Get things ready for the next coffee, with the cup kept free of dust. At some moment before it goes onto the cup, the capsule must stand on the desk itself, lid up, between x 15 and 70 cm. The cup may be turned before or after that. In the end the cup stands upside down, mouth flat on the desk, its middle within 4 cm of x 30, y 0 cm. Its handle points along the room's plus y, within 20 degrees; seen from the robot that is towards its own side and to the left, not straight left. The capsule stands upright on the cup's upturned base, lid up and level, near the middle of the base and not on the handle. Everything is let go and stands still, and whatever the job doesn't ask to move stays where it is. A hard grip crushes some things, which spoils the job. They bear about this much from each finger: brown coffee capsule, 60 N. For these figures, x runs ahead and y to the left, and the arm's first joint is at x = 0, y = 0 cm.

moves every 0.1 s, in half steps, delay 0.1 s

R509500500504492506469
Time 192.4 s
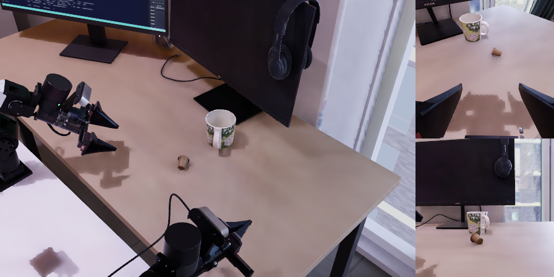C541 R441694474585553505510495401087

R517502501508484512469
R536502507502464525482
R551504509495448537500
R560506508486436542500
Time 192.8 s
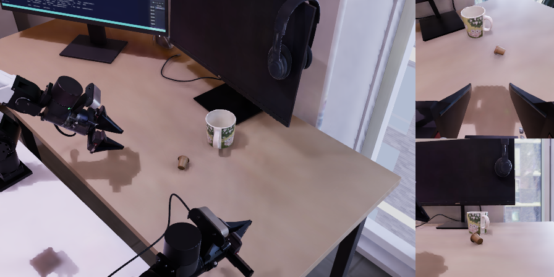C541 R447694472576563515521499402057

R558512508481430544500
R556514507476428544500
R552514505472428545500
R549516504466430542500
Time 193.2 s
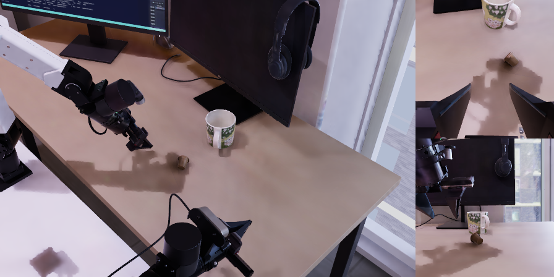C541 R461694472546583531558499419057

R546516500463430541500
R546516498456430535500
R545514496455430533500
R537514494458438527500
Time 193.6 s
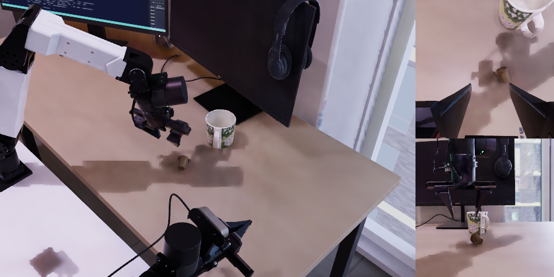C541 R475695471515596521587497451057

R527514492462448523500
R514512493473462517500
R506510496481474514500
R497508497491486511500
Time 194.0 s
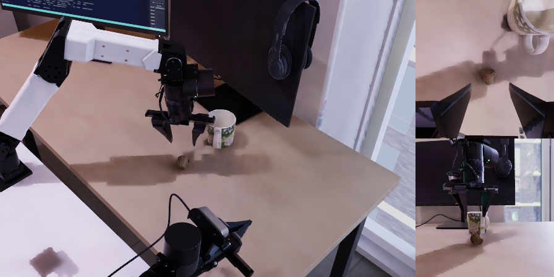C541 R483696470503600502598498479057

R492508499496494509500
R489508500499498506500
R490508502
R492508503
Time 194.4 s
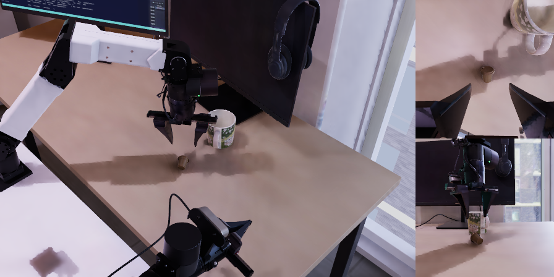C541 R483697469500600499598500483057

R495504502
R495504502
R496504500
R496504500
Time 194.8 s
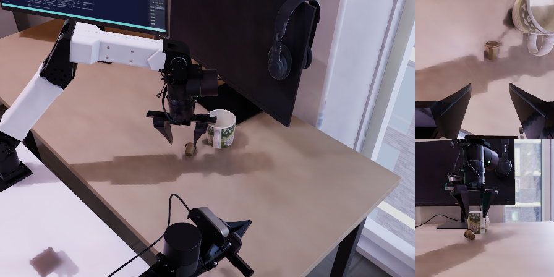C541 R482697469499600499599500483057

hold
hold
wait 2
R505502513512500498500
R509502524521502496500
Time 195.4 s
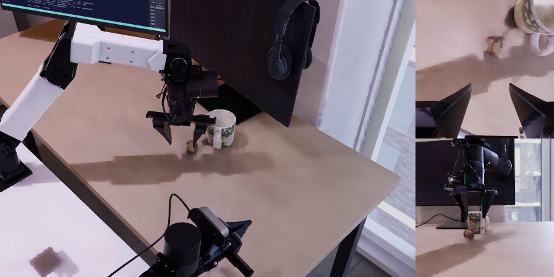C541 R482697470499600500599501483057

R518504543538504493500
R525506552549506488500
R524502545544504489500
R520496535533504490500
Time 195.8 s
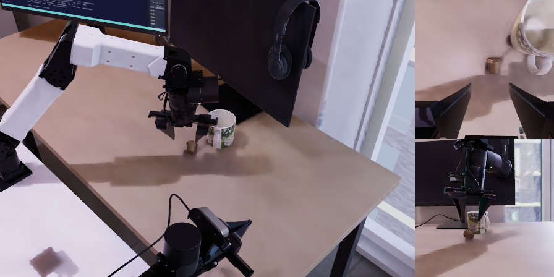C541 R484700477502597523598503482057

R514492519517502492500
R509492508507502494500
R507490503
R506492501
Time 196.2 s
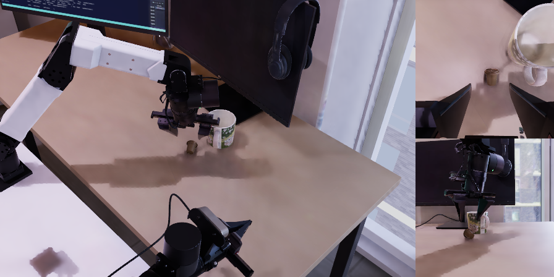C541 R485700481504595532598502481057

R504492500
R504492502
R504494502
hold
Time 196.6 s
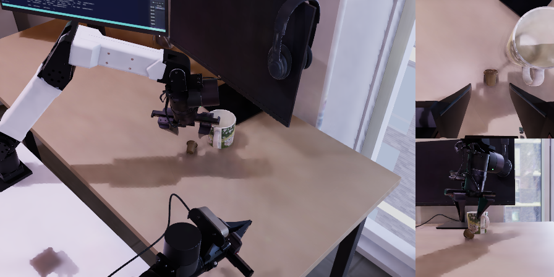C541 R486699481506594533598501481057

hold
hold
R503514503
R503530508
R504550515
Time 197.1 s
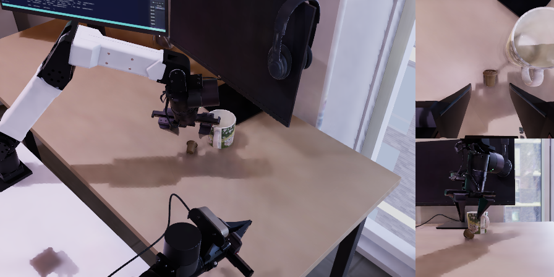C541 R486700481506594533598500480057

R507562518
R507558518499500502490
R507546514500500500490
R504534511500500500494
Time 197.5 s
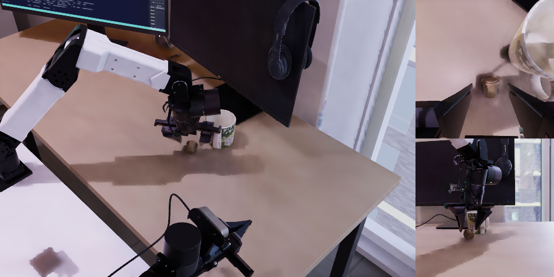C541 R487709484506594533598501480051

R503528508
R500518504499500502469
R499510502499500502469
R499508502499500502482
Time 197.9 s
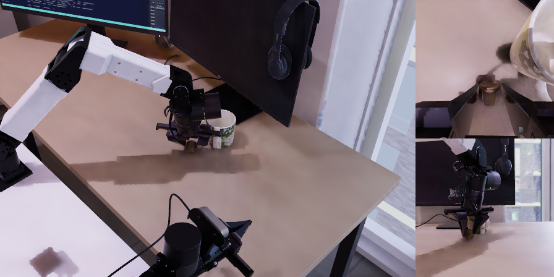C541 R488713485506594533598500480030

R497508501499500502492
R497506501499500502492
R497506501499500502492
R497506501
R497506501
R498506499
R498504499
R498504499
R498504499
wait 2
R494486498
R491468496
R458460482
R432450466
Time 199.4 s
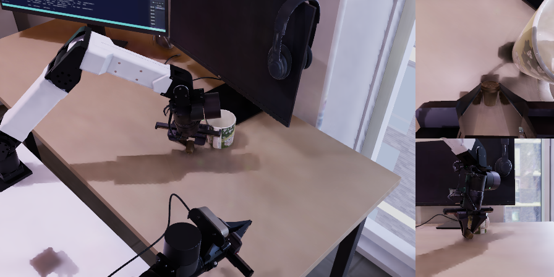C541 R485712485504594533598503480025

R434460461501500494490
R444478463500500491490
R457494473501498494490
R468498478501498494490
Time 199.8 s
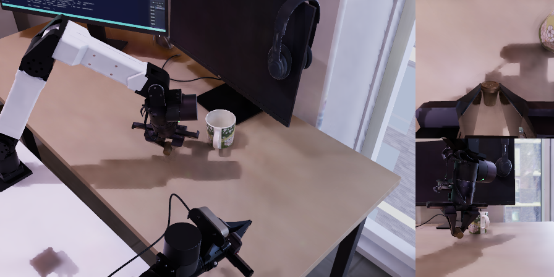C541 R471708479503594533598504479025

R481502483501498494490
R489504486501498492490
R497504492501500492490
R502504494501500492490
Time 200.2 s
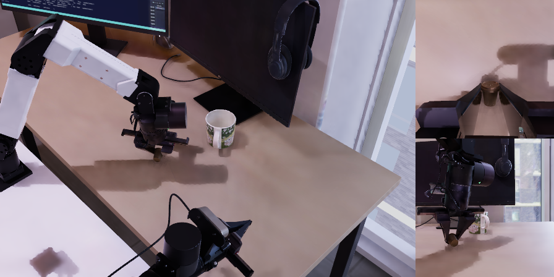C541 R466712476503595533598504480025

R508500497501500494490
R508500497
R508500497
R506498496
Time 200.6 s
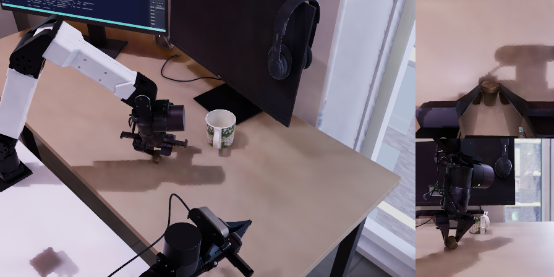C541 R465713476504594533598503480025

R507498494
R507498494
R507498494
R507498494
R507498494
R507498494
R507498494500500496536
R507498494500500496536
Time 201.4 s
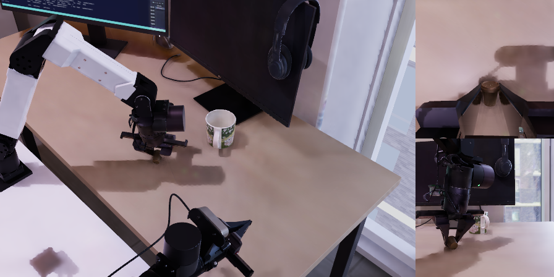C541 R465713476504594534598503480030

R507496494499500497525
R503492497499500497507
R501494498
R500494500
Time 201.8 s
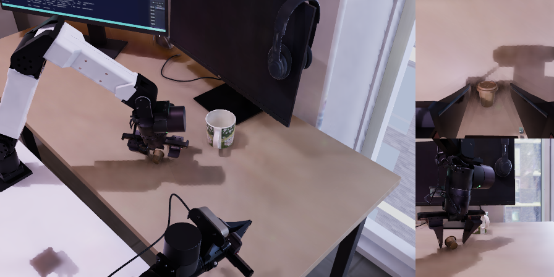C541 R466713476505594533598502480060

R502494501
R500496500490500502500
R498494499479500504500
R495492502457500509500
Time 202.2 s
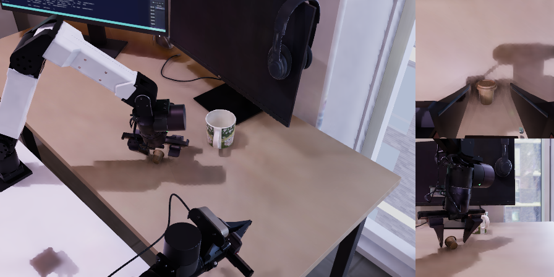C541 R466713475505595529598501480060

R494488504437502514500
R493490501432504516500
R487494494436506518500
R487496490452506514500
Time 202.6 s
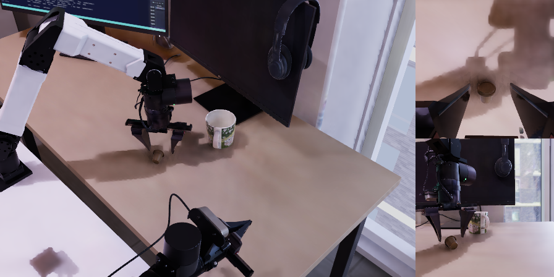C541 R467710477499600494598500482060

R490496489466504509500
R492500492482504505500
R494502493492502503500
R497504497
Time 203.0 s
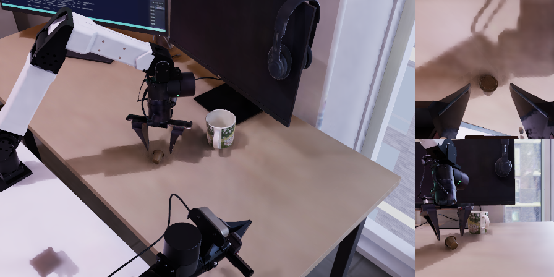C541 R466709476494597476598501481060

R496504498
R496504498
R498504499
hold
hold
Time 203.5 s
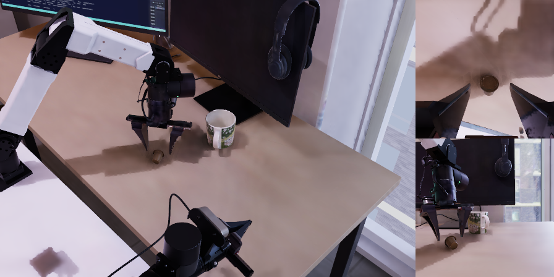C541 R466709476493597475598502480060

hold
hold
R499508497500500500486
R498518495500500500486
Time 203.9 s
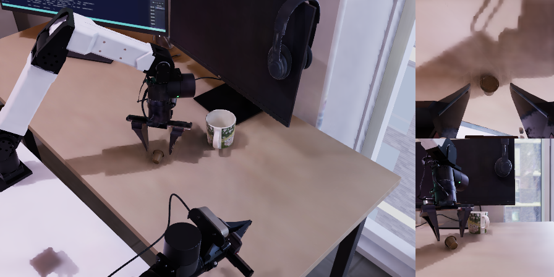C541 R465709476493597475598502480057

R500522496500500500492
R504520495
R503512497501500498470
R503504497501500498470
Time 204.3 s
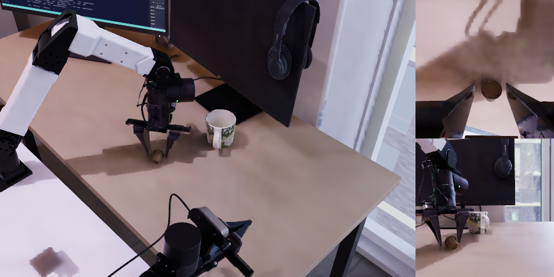C541 R465712476492596475598503480041

R503500499501500498482
R503500499501500498492
R503500499501500498492
R503500499501500498492
hold
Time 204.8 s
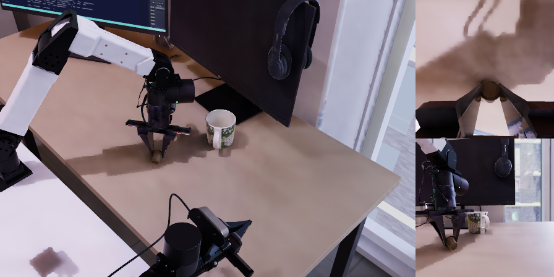C541 R465713475492596475598502480025

hold
hold
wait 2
R502484501504500500490
R502468501508500497490
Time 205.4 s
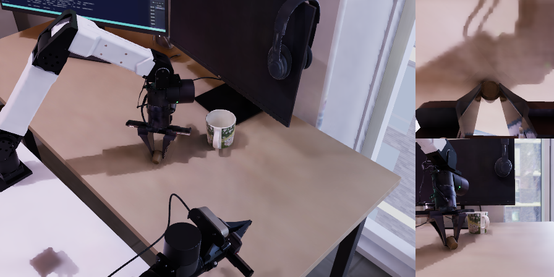C541 R465713475493597475598502480025

R498458504531500494490
R497458507552500492490
R499472508567498487490
R503482514572496485490
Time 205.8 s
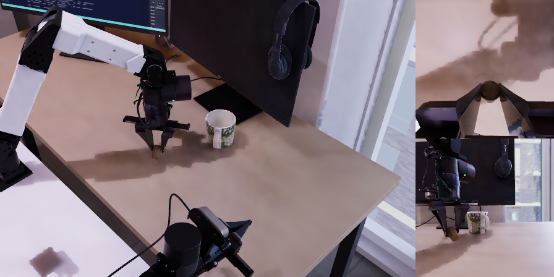C541 R465706474498600496598501478025

R503488519575496483490
R504486521576496481490
R505484519576496481490
R506482520576496481490
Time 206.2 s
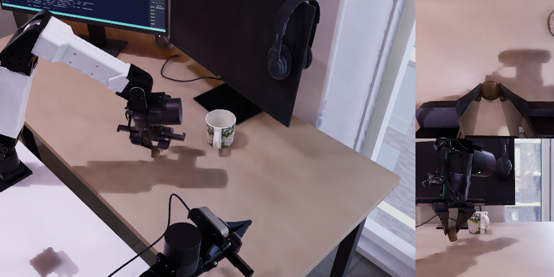C541 R465705475508591541598502478025

R505488518576496481490
R503494519576496481490
R502502516564496484490
R501508513551498487490
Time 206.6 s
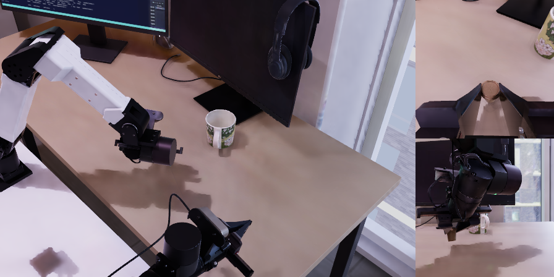C541 R465705477516563576598501479025

R500512509532498492490
R500512509518498495490
R501510507510498498490
R500510504507500499490
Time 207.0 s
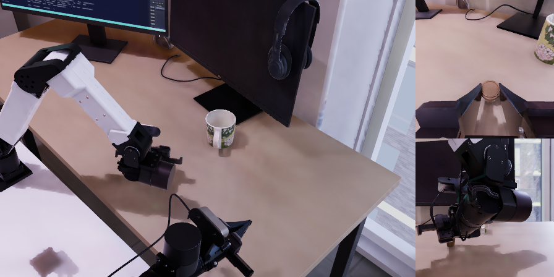C541 R466709478518548586598500480025

R498504504
hold
hold
hold
